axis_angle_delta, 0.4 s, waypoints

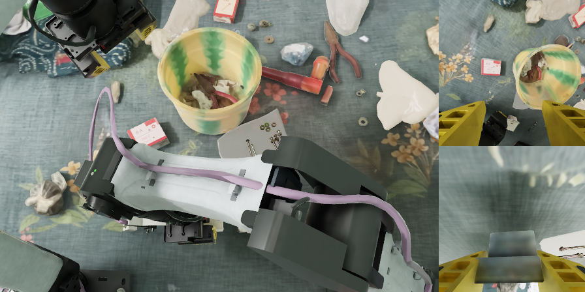R 125 31 49, 5 -42 -91, 100 5 4, 46. L 310 148 254, 21 -8 -97, 62 -76 20, 58. Camera -6 -7 690, 37 4 -93, 3 -100 -3

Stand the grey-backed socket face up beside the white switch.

right position: -0.1 -1.5 -0.9; rotation: -0.94 0.31 0.16 6.6; gripper: 3.1
left position: 0.0 0.0 0.1; rotation: 0.14 -0.13 0.98 0.3; gripper: 5.9
